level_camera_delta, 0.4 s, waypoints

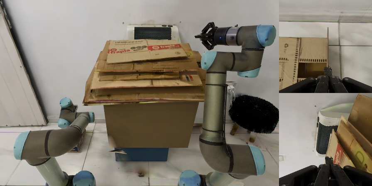R 296 266 895, -55 26 80, 14 97 -21, 1. L -486 1013 1029, 0 95 30, 100 0 0, 0. Camera 1213, 0 56 83, 100 -1 0

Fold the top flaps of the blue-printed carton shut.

R500500500500500500499 L537536499500500500501
